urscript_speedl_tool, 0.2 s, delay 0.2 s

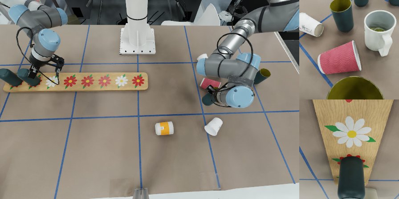R -614 661 464, -71 70 -4, 5 0 -100, 88. L 394 678 343, 21 87 46, 77 15 -63, 69. Camera 810, 4 91 41, 100 -5 0

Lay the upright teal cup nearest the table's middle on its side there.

speedl(in_tool([0.036, 0.026, -0.106, 0.00, 0.39, 0.00]), a=5) # right
rq_move(0) # right
speedl(in_tool([-0.058, -0.073, -0.065, -0.03, -0.55, 0.46]), a=5) # left
rq_move(171) # left
